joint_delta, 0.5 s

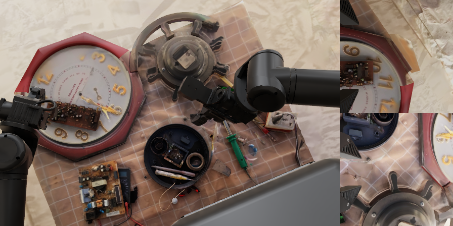R joints -24 -45 64 -109 -69 55 -30, 306 -118 77, 21 20 -96, 67 -74 0, 51. L joints -13 36 -22 -89 108 13 80, 453 344 125, 14 21 -97, 82 -57 0, 108. Camera 166 37 992, 17 -7 -98, -38 -92 0

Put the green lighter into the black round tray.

R423431548523633522722499
